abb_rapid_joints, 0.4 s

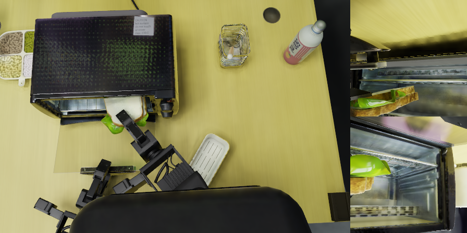R joints 16 -3 41 -91 97 5 -2, 334 128 128, 78 59 -20, 17 11 98, 32. L joints 47 21 -13 -99 94 0 -31, 217 188 64, 92 -34 -21, 19 -8 98, 53. Camera 156 5 908, 22 -1 -97, -4 -100 0
T_ROB_R: MoveAbsJ [16.0,-3.1,40.8,-91.5,97.3,5.4,-2.1], vmax, fine, tool0;
T_ROB_R: g_MoveTo 32.3;
T_ROB_L: MoveAbsJ [46.9,21.3,-12.6,-98.6,94.5,-0.1,-30.7], vmax, fine, tool0;
T_ROB_L: g_MoveTo 53.3;

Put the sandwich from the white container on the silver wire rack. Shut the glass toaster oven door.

T_ROB_R: MoveAbsJ [7.4,0.2,44.0,-82.5,94.0,10.9,-3.7], vmax, fine, tool0;
T_ROB_R: g_MoveTo 15.5;
T_ROB_L: g_MoveTo 52.2;
